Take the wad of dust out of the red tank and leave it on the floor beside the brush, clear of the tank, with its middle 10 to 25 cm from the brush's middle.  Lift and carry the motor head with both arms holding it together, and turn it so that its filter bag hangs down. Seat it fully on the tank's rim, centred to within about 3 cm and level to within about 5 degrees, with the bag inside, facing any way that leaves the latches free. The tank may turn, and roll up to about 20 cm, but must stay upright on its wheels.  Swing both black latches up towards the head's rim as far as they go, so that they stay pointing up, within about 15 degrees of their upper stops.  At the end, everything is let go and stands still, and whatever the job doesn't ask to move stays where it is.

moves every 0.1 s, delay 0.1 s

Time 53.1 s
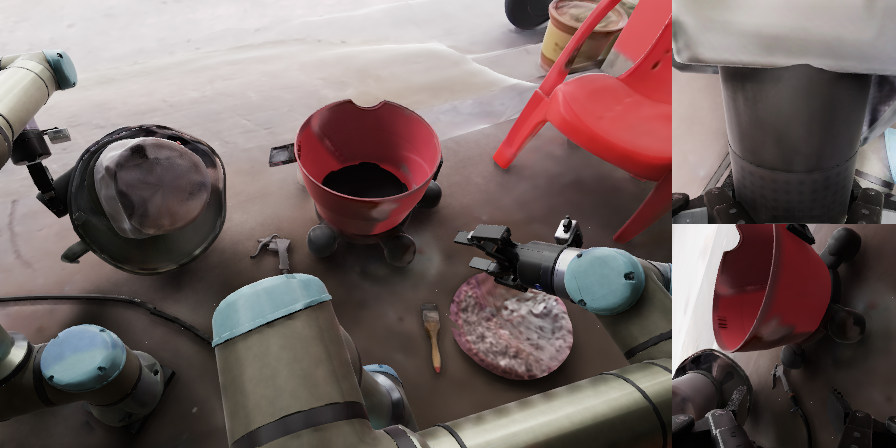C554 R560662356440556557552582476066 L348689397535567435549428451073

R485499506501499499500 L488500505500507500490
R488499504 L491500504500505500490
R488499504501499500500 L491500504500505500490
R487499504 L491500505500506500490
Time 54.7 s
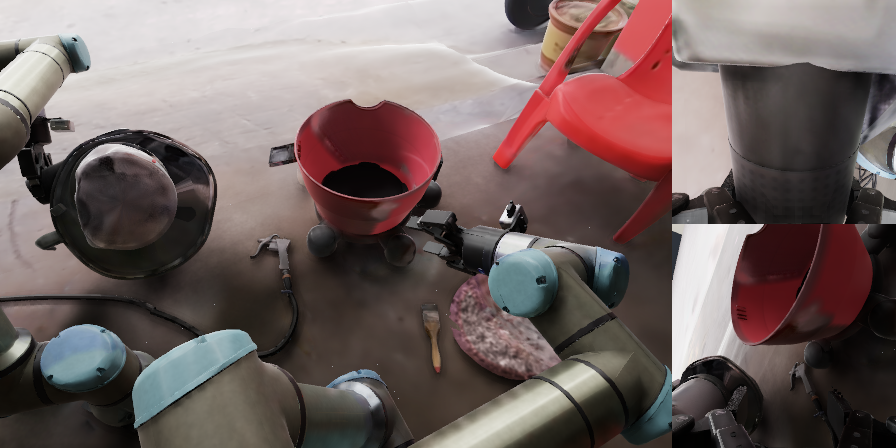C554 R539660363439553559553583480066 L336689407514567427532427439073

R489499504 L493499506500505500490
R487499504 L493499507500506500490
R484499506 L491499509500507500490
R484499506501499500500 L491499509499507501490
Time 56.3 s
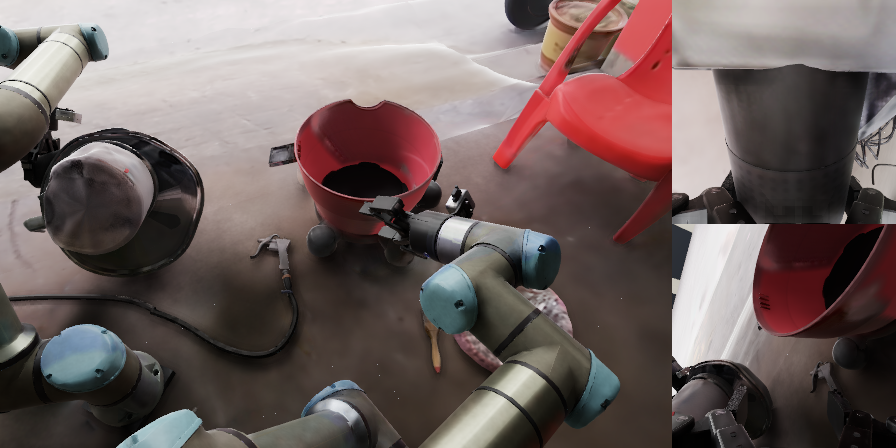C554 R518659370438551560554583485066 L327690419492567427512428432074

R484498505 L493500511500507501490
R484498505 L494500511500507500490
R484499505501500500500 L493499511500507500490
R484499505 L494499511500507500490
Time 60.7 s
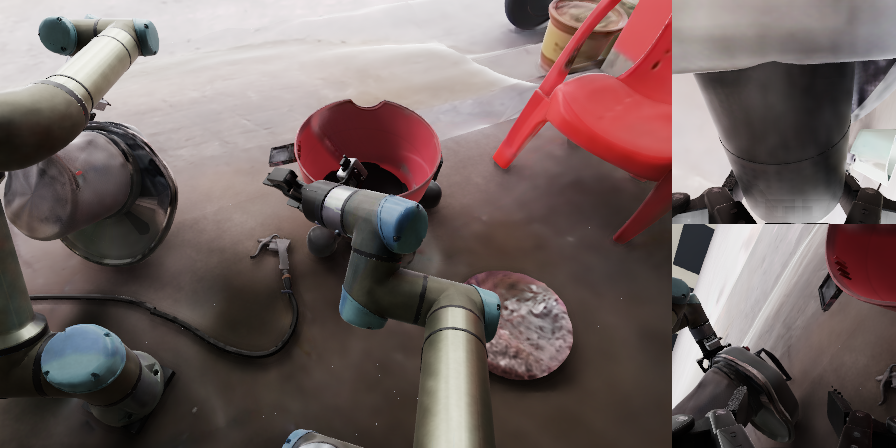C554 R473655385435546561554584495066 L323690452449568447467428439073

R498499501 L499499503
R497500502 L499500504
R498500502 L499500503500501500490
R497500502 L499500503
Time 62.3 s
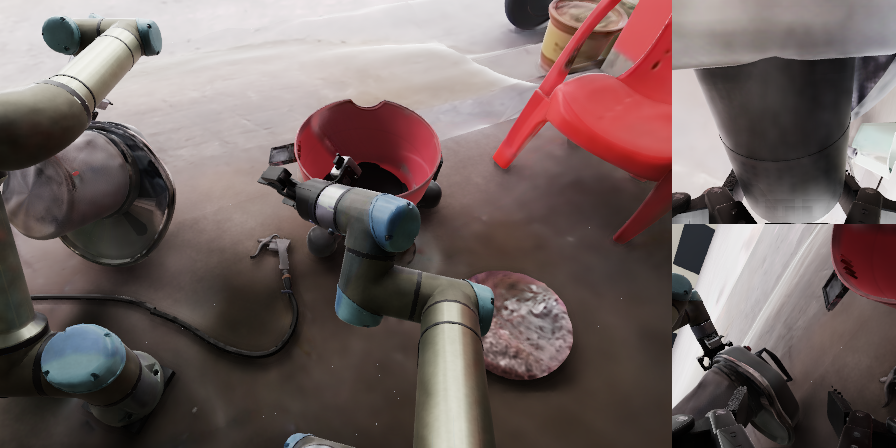C554 R471655386435546561555583496066 L323690454447567448465427441072

L499500500501500500515
L500500499501497500515
L502501497500495500511
L502503497500494500500
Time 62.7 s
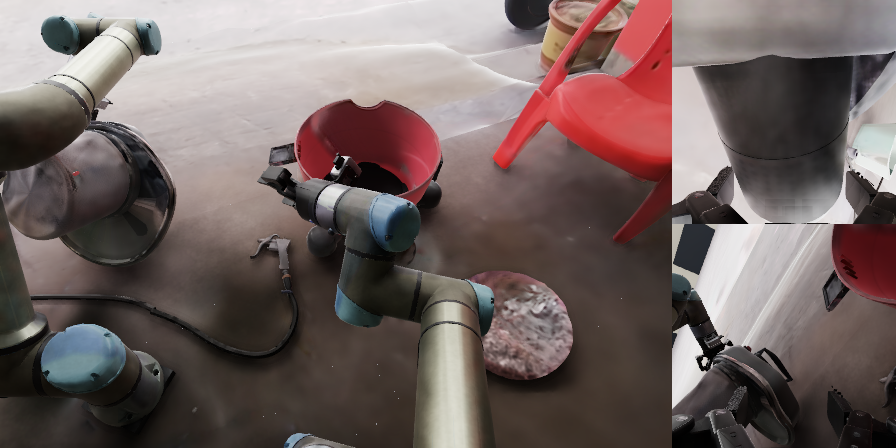C554 R471655386435546561555583496066 L323689454448568448466428439087

L502503497500495500500
L501502497500495500500
L501502497500495500500
L501503497500495500500
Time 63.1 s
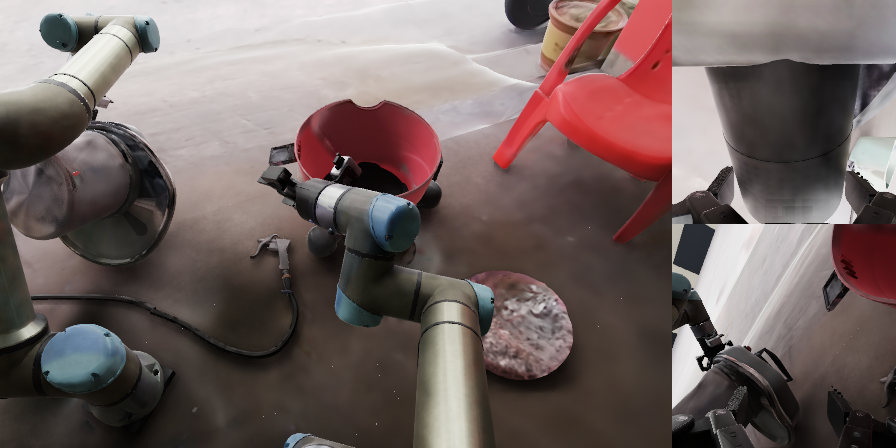C554 R471655386435546561555583496066 L324690453451568445471428437087

L500503498
L500502498500498500500
L500502498500497500500
L501502498500496500500
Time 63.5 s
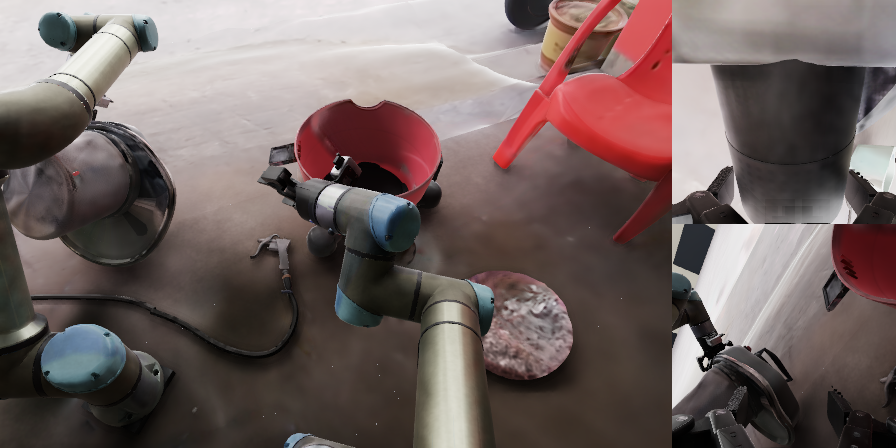C554 R471655386435546561555583496066 L325690452454568443473428436087

L501503498500496500500
L501503498500496500500
L501503497500496500500
L501502498500496500500
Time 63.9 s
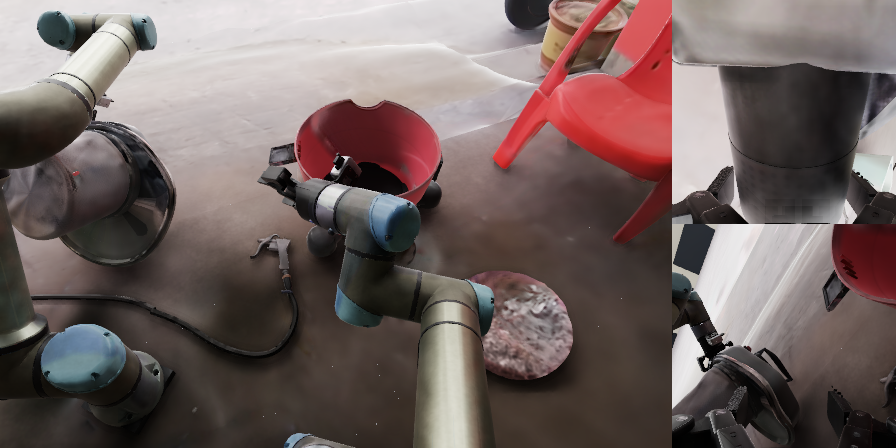C554 R471655386435546561555583496066 L325691451457568441477428435087

L501502497500496500500
L500502498500497500500
L500502499
hold
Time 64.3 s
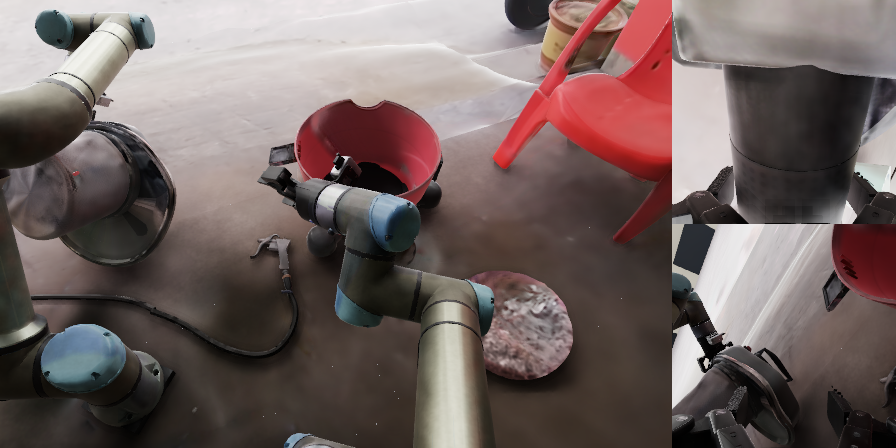C554 R471655386435546561555583496066 L326691450459568439479428434087

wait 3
R498501502501499500500
R492502507502496500500
R482505515504491500500
R471510522507486499500
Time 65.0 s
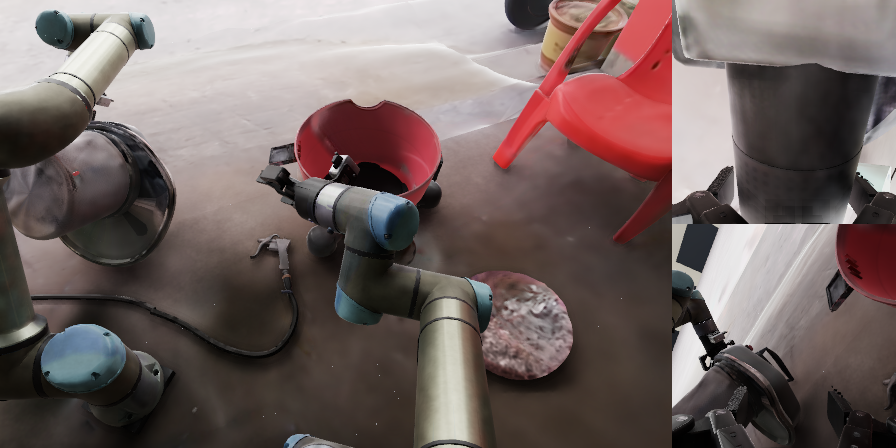C554 R470655387435545561555583498066 L326691450459568439479428434087

R461517526509483499500
R452524527510480499500
R444533525511478500500
R438542522513477500500
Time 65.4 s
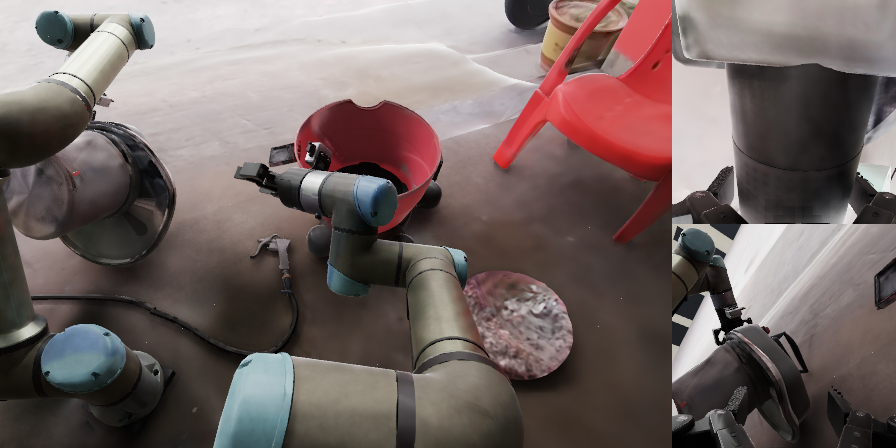C554 R455662397422539549554582521066 L326691450459568439479428434087

R433551515513477501500
R432558508513477501500
R433562499513478502500
R438563491512480503500
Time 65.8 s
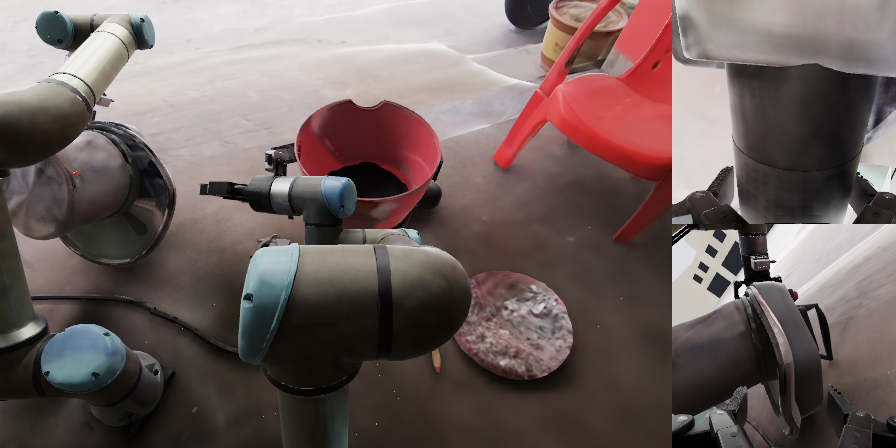C554 R431680402410532530543576549066 L326691450459568439479428434087

R445560485511482503500
R454553483509485503500
R466542484507489502500
R479527488504493502500
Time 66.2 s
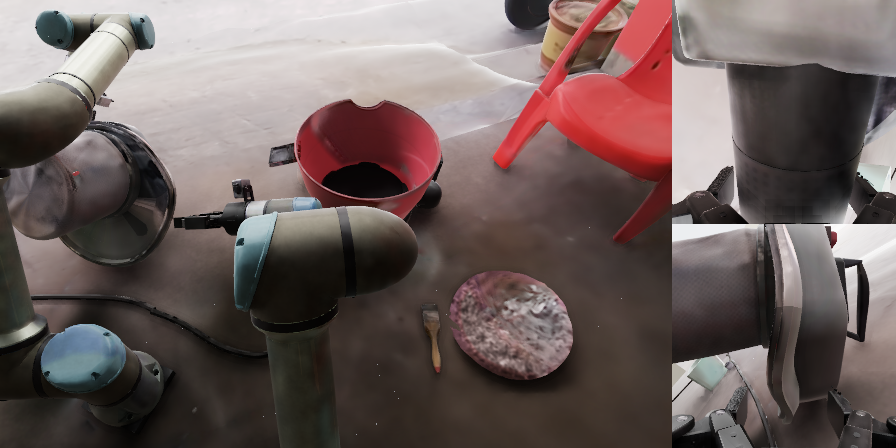C554 R411700397404525514528570566066 L326691450459568439479428434087

R492512494501497501500
R498504499
hold
hold
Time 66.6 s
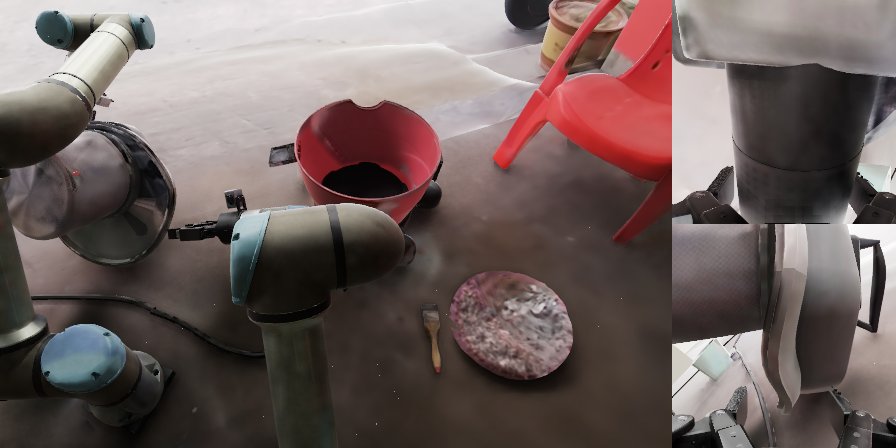C554 R408705395403524510524568569066 L326691450459568439479428434087

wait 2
R498501499500500500492 L500500500500500500495
R496501499501500500492 L500500499500500500495
R494502498501500500492 L500500499500500500495
R495502499
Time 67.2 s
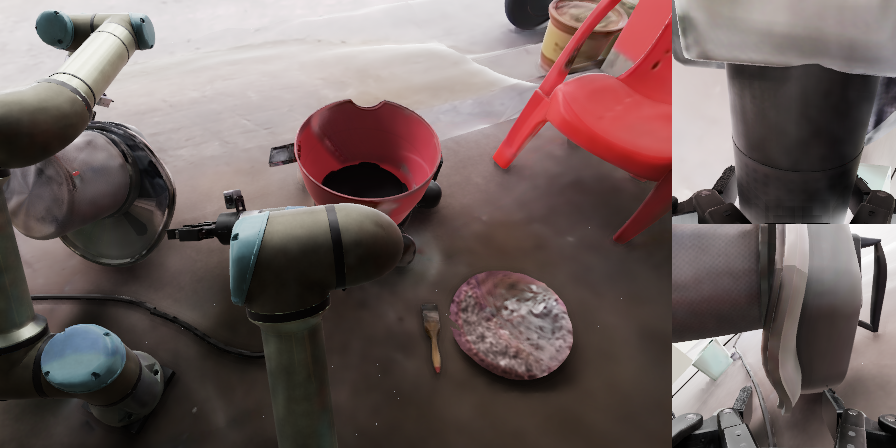C554 R407705395403524510524568569057 L326691450459568439479428434082

R496502499
R496501500
R496501499
R497501499
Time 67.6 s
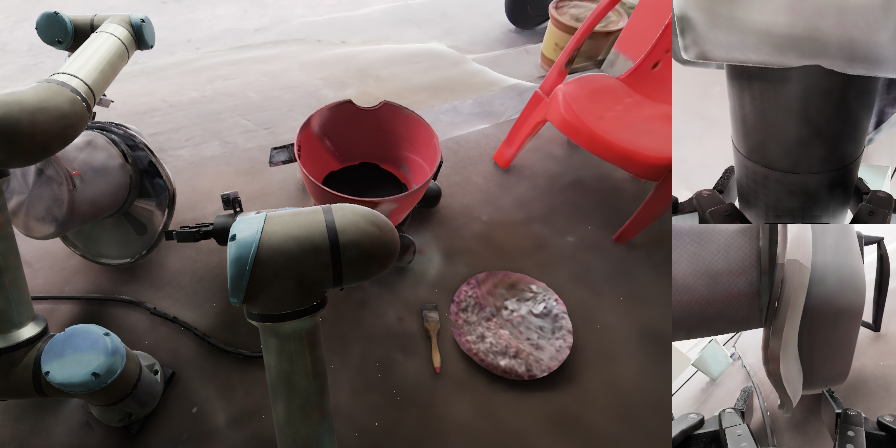C554 R405706395403524510524568569057 L326691450459568439479428434082

R497501499 L500500500
R497501500
R497501500
R498501500
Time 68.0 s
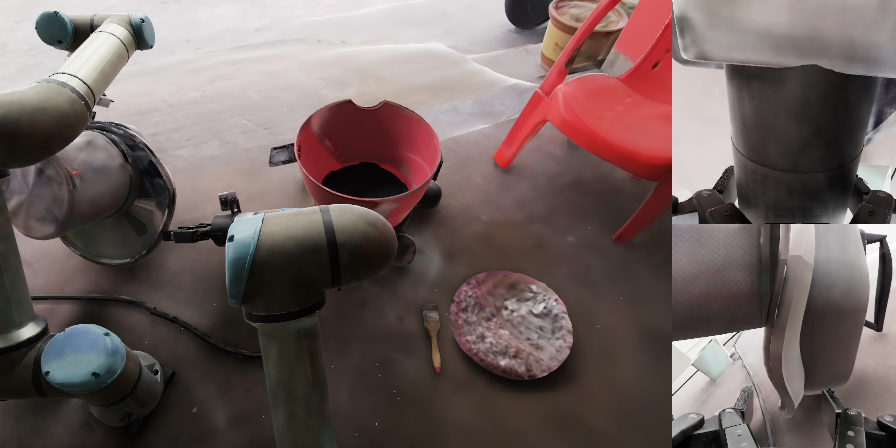C554 R404706395403524510524568569057 L326691450459568439479428434082

R497501499 L500501499
R497501499
R497501499
R498501500
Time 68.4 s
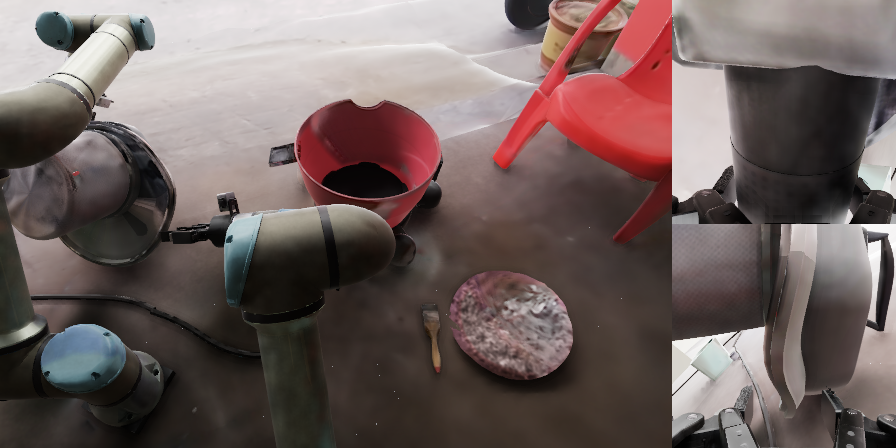C554 R403707394403524510524568569057 L326691450459568439479428434082

R497501500501501500500
R497501500
R498501499
hold
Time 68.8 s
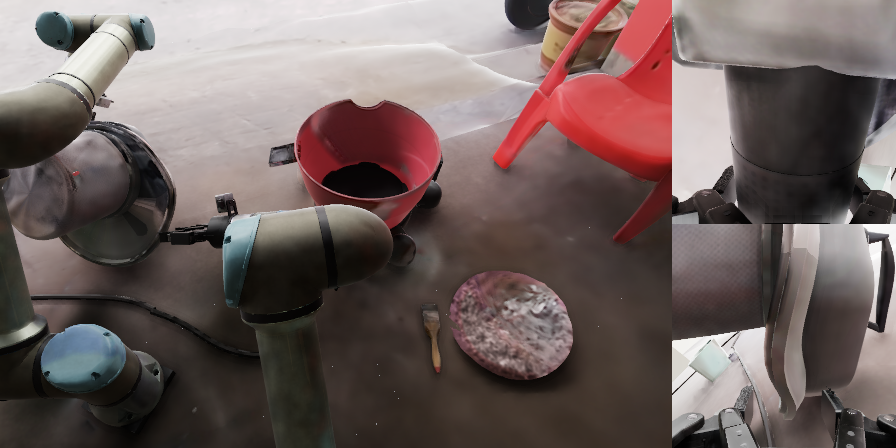C554 R402707394403523511524567570057 L326691450459568439479428434082

hold
hold
R499500500 L500500500500500500460
R498501500 L500500500500500500460
R497501500 L500500500500500500460
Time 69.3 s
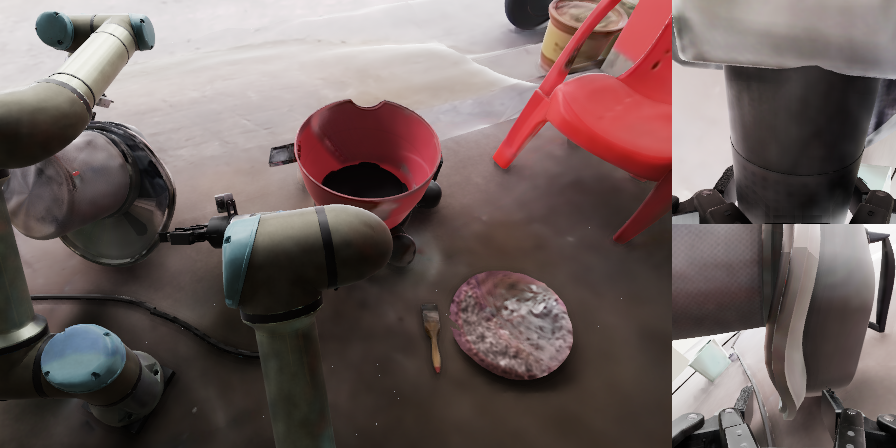C554 R402707394403523511524567570057 L326691450459568439479428434077

R497501501 L501500500500500500460
R497500501 L501500500500500500460
R497500501 L501500500500500500460
R500500500 L500500500
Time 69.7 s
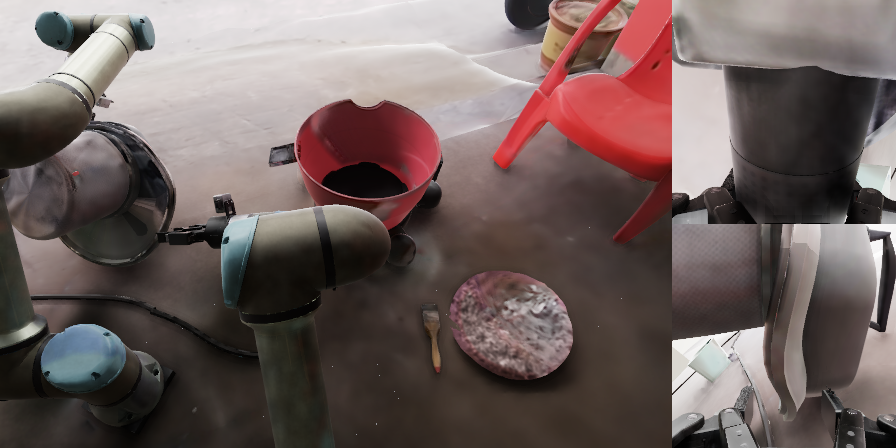C554 R401707394403524511525567570057 L326691450459568439479428434073

R500500500
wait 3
R499499501
R498500501
R497500501
R497501500
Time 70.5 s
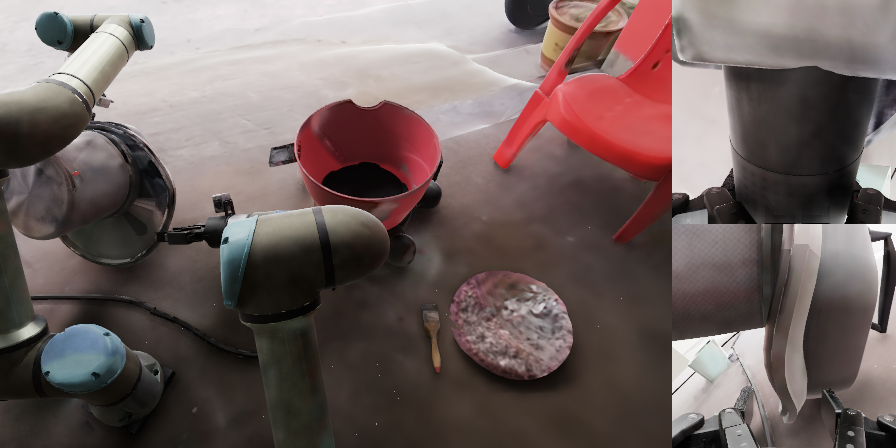C554 R401707394403523511524567570057 L326691450459568439479428434073

R497501500
R497501500
R497501500
R498501500
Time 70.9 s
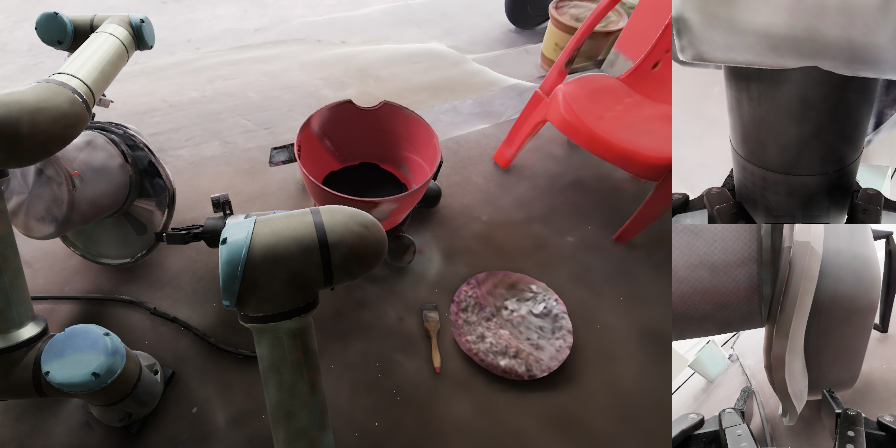C554 R400707395403523511524567570057 L326691450459568439479428434073

R498501500
R497501501
R497501501
R497502500
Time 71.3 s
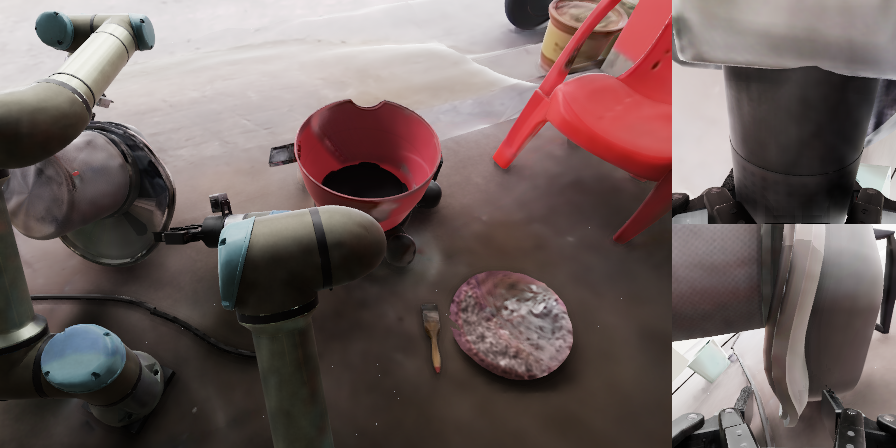C554 R399707395403523511524567570057 L326691450459568439479428434073

R497502500
R497501500
R497501500
R497501500
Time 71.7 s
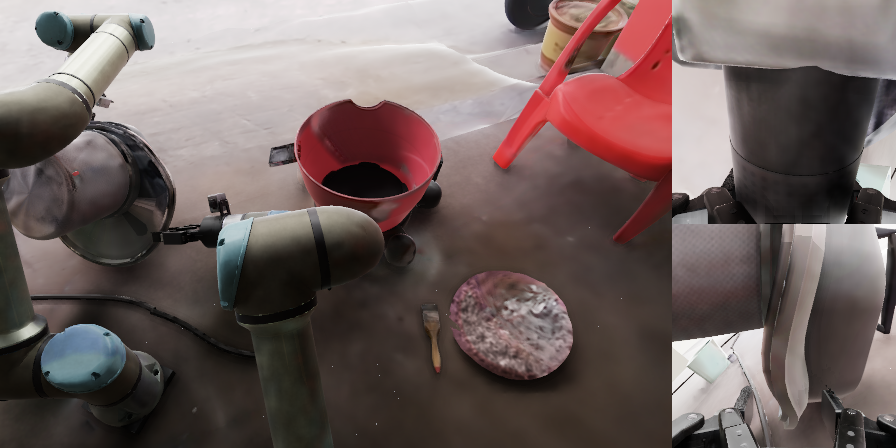C554 R398708395403523511524567570057 L326691450459568439479428434073

R498501500
R498501500
R498501500
R497502500
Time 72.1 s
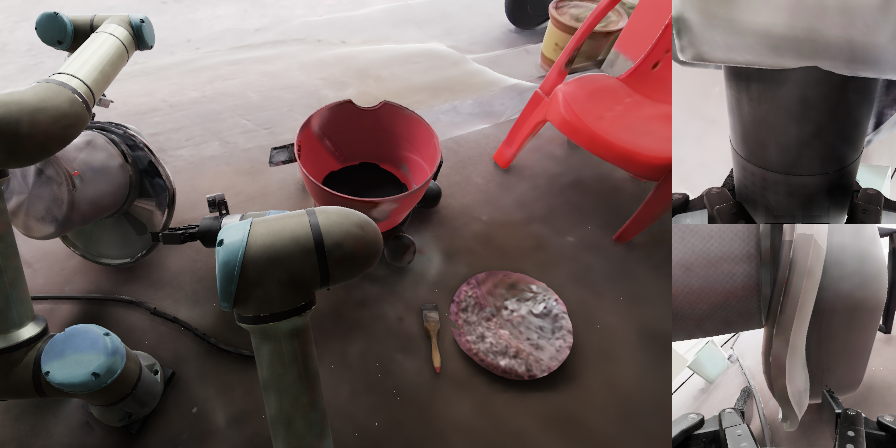C554 R397708395403523511524567570057 L326691450459568439479428434073

R497502500
R497502500
R497501500
R497501500
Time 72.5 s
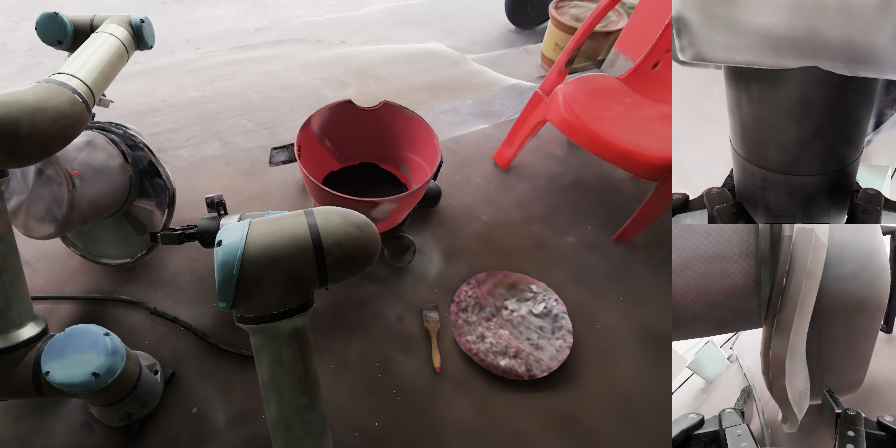C554 R396708395403523511524567570057 L326691450459568439479428434073

R498501500
R498502500
R498502499
R497502499
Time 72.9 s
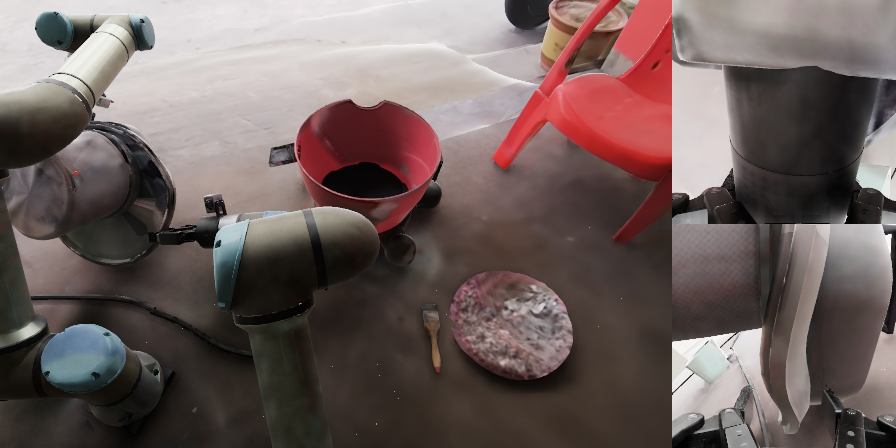C554 R395708395403523511524567570057 L326691450459568439479428434073

R497501499
R497502500
R497501500
R497502501
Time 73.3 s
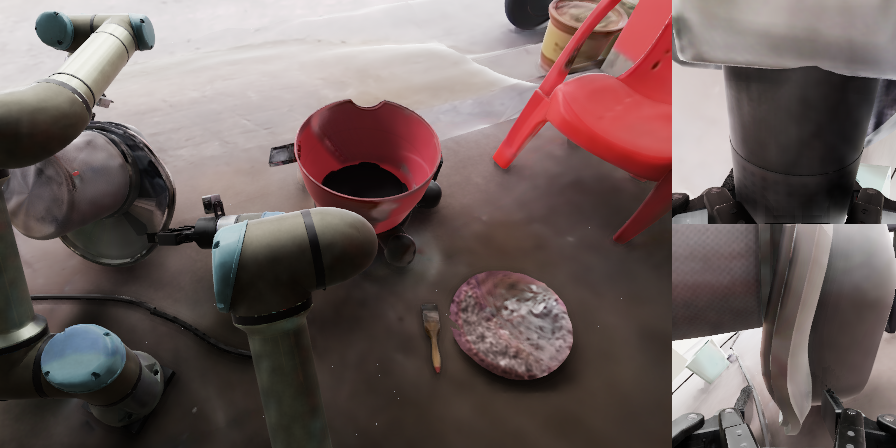C554 R395709395403523511524567570057 L326691450459568439479428434073

R497501500
R497501500
R497501500
R498501500
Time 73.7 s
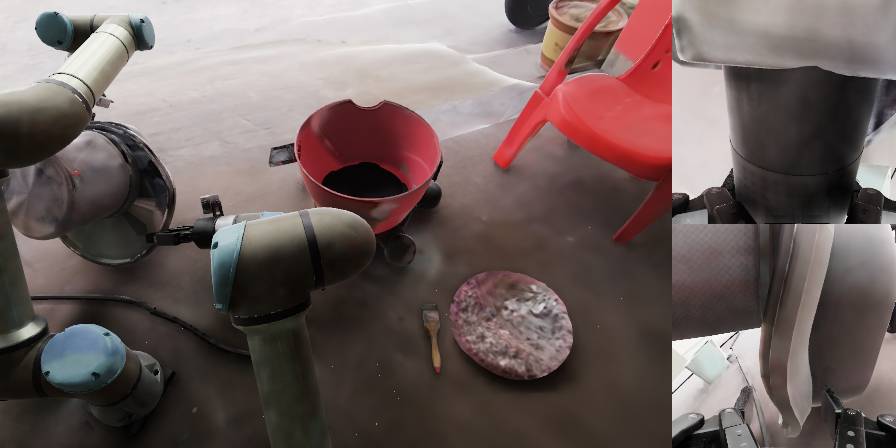C554 R393709395403523511524567570057 L326691450459568439479428434073

R498501501
R498500501
R497500501
R498500501
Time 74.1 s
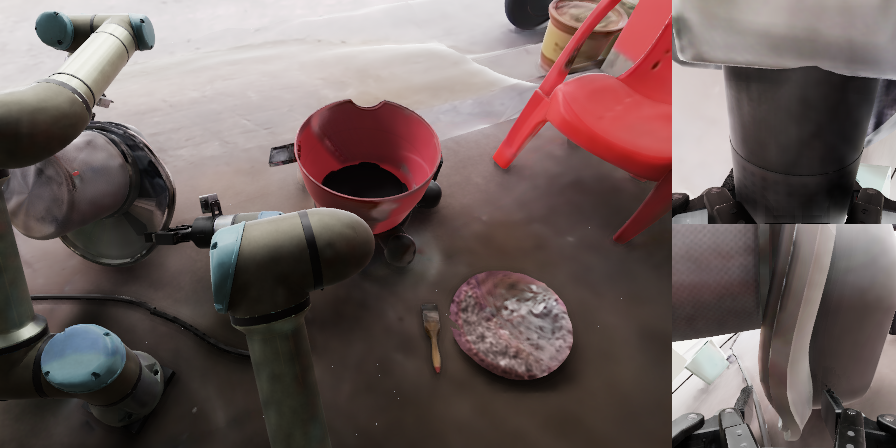C554 R393709395403523511524567570057 L326691450459568439479428434073

R498501501
R498500501
R497500501
R498500501
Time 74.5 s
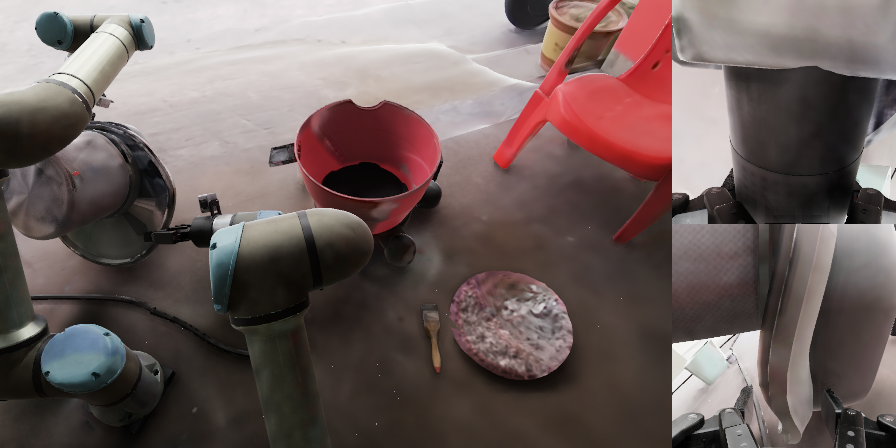C554 R392709396403523511524567570057 L326691450459568439479428434073

R498500501
R498501501
R498501501
R498501501
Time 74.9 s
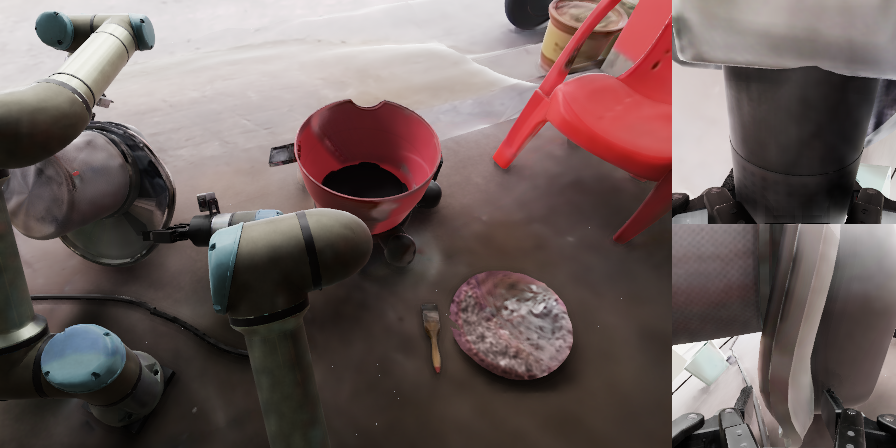C554 R391708396403523511524567570057 L326691450459568439479428434073

R498500501
R498500501
R498500501
R498500501
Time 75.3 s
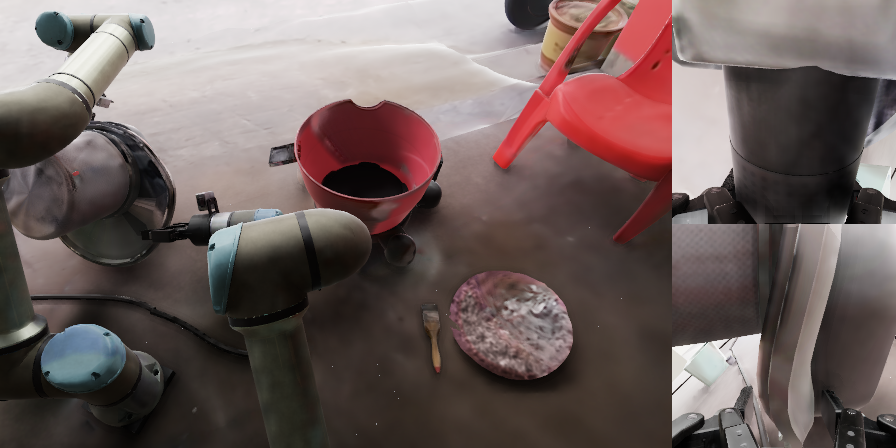C554 R391708397403523511524567570057 L326691450459568439479428434073

R498500501
R498501501
R498501501
R500500500
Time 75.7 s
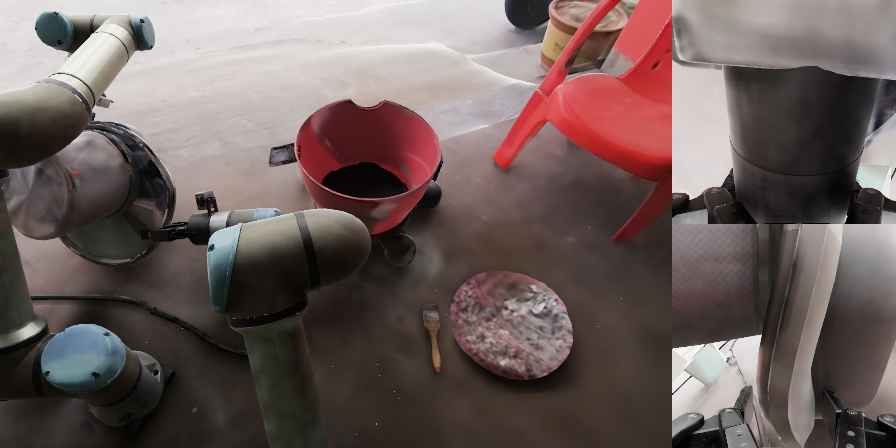C554 R390708397403523511524567570057 L326691450459568439479428434073

R500500500
R502501498
R502500499
hold
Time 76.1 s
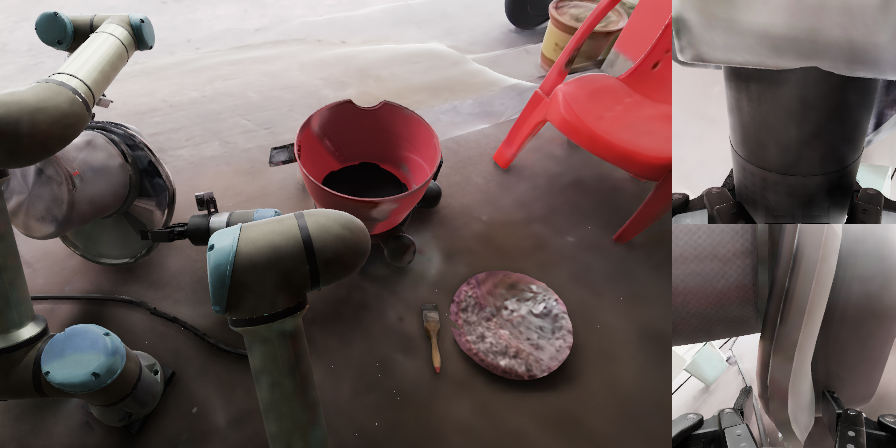C554 R390708397403524511525567570058 L326691450459568439479428434073

hold
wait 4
R501500500500500500460
R502500499500500500460
R502499499500500500460
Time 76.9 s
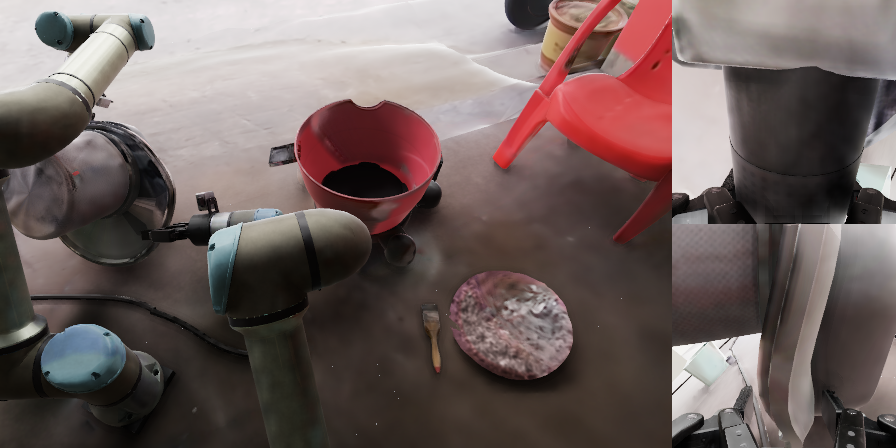C554 R391708397403524511524567570057 L326691450459568439479428434073

R502499500500500500460
R502499500500500500470
R502499501500500500470
R501499500500500500470
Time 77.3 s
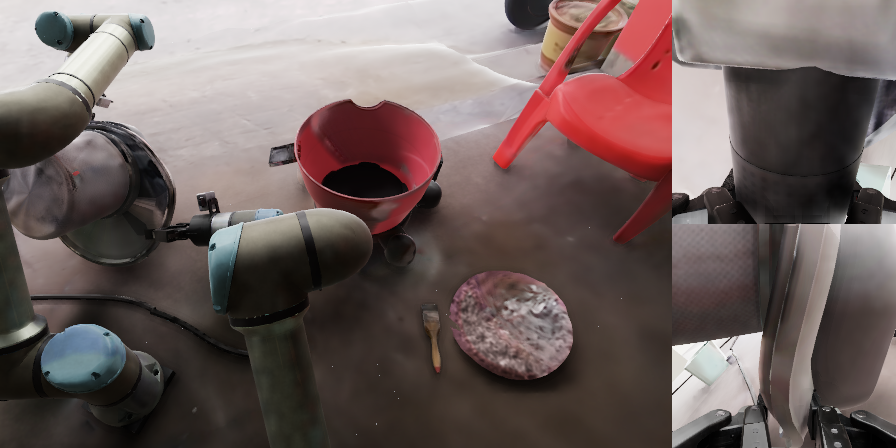C554 R391708396403524511524568570029 L326691450459568439480428434073

R500500500
R500500500
R499500501
R500500500
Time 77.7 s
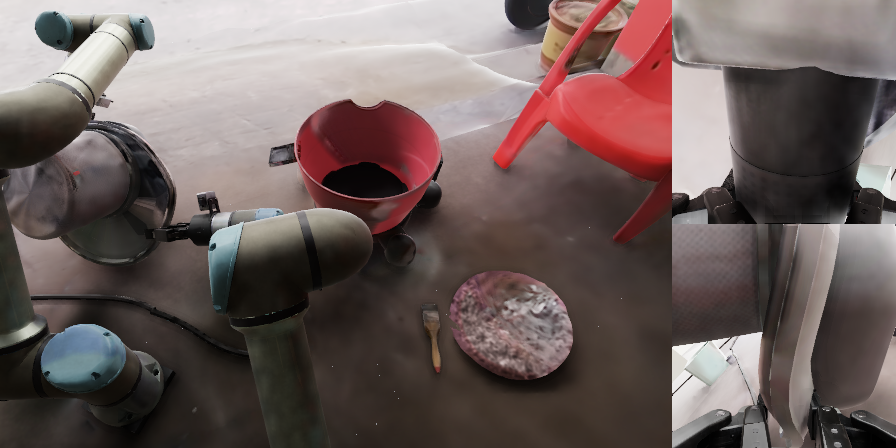C554 R392708397403524511525568569029 L326691450459568439479428434073

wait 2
R499497500 L500498499
R499495500 L500496499
R499490500501500499490 L500491499501500499490
R499485499502500499490 L499486498
R498479499503501498490 L499480498502501498490
R498477498503501498490 L499478498502501498490
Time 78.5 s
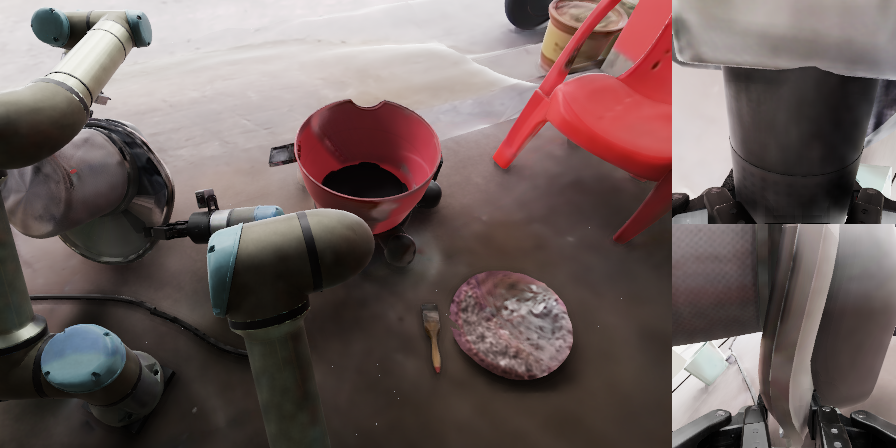C554 R391706396404525511526567570029 L326689450460569440479429433073

R498472498504501498490 L499473498503501497490
R499471499504500498490 L499471497503501497490
R499466499505500497490 L500467498504501496490
R500463498505501496490 L501465498505501496490
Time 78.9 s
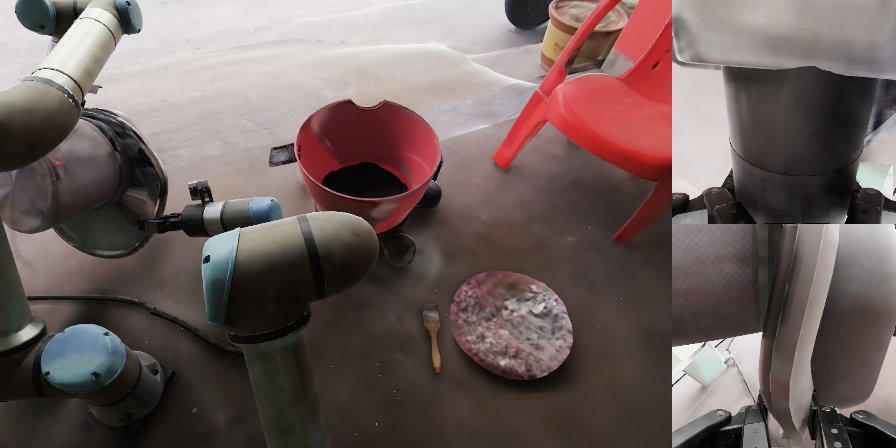C554 R391697396405527513528563572029 L325680449462572443476432431073

R505462498506501495490 L506463498506501495490
R508463499507501495490 L509464499506501495490
R513464501508501494490 L513466501507502494490
R515465502508502494490 L516468502508502493490
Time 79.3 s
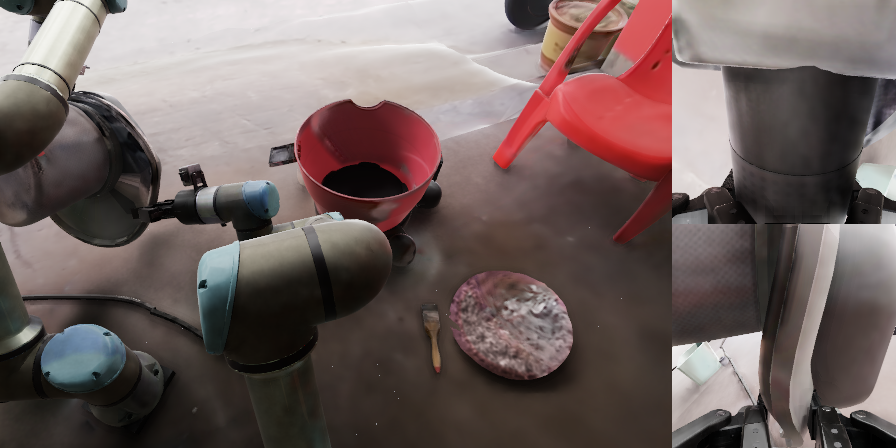C554 R393686396407532516533557575030 L327670449465578448471438427073

R520467502509502493490 L520470502509502493490
R521468503509502493490 L522471503508502493490
R524470503509502493490 L524473504509502493490
R524471504509502493490 L525474504509502492490
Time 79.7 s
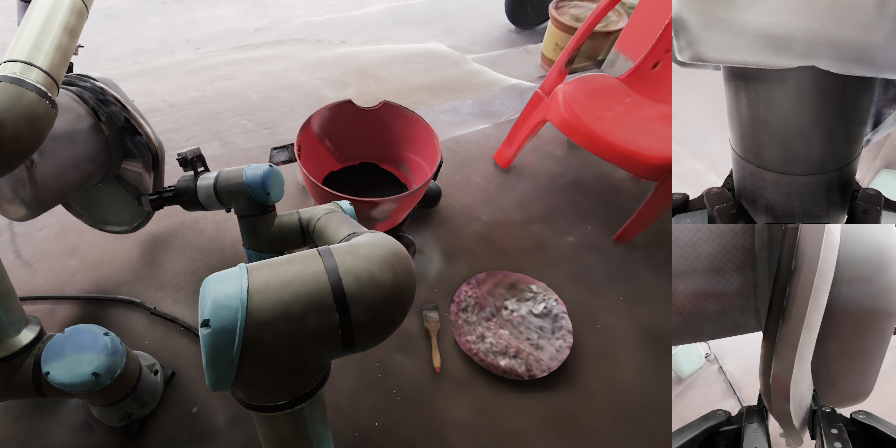C554 R400674397411539523540545580029 L334658450472586457464449422073

R525472504509501493490 L526474504509502492490
R525472504509501492490 L526475504509502492490
R525472503510501493490 L526474504509502493490
R525472503510502493490 L526474504509502492490
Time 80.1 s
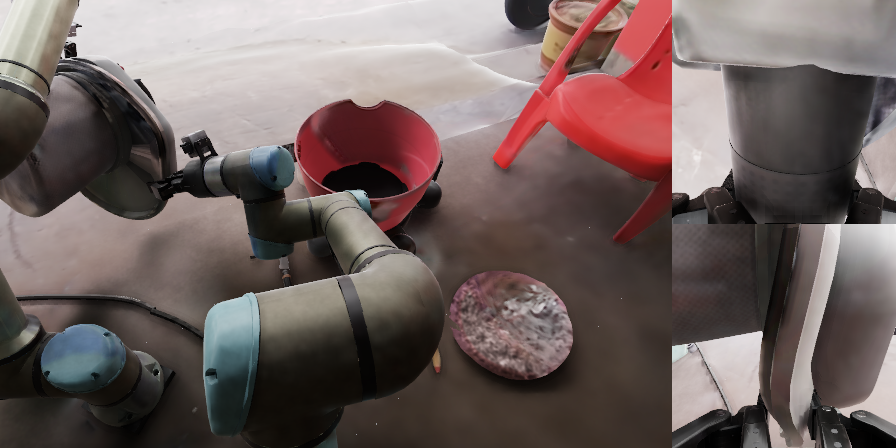C554 R410665398415545529545532583030 L343650451480592468458462418073

R525472503510502493490 L526475504509502492490
R525471503510502492490 L525474504510502492490
R525471503509502492490 L525474504510502493490
R525472503509502493490 L525475504509502493490
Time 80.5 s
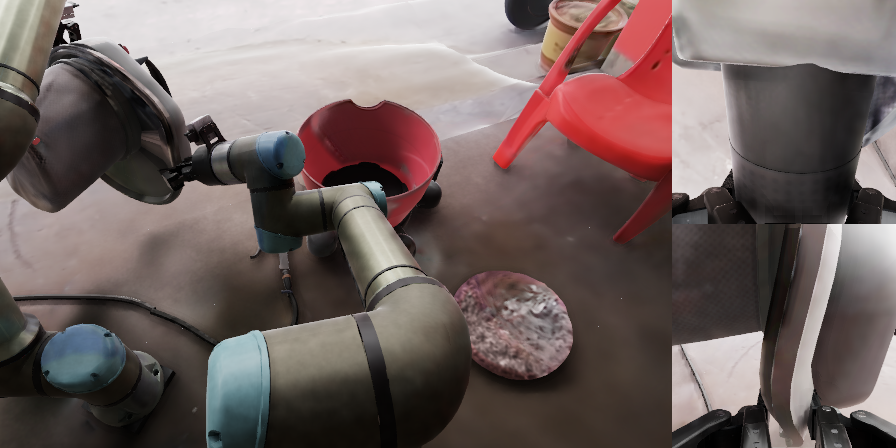C554 R419656399421549536550517585029 L352641452489597478452476415073

R525471503509502493490 L525475505509502493490
R525471504510502493490 L526474505510502492490
R525472503510502492490 L526473505510502492490
R524471503510502493490 L525473505510502492490
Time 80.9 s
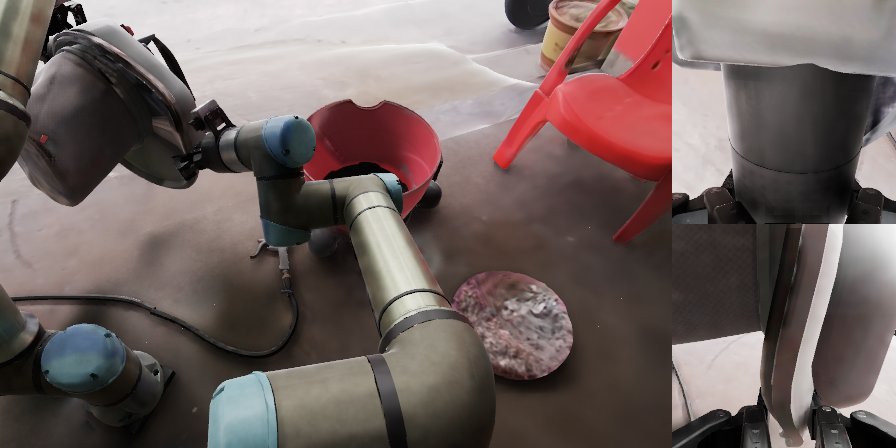C554 R428647401427552544553503585029 L362633454498599489449490415073

R524471503509501493490 L525474505510502493490
R524471503509501493490 L525474505510502493490
R525471503509502492490 L525474505510502492490
R524472502510502492490 L525475504509502492490
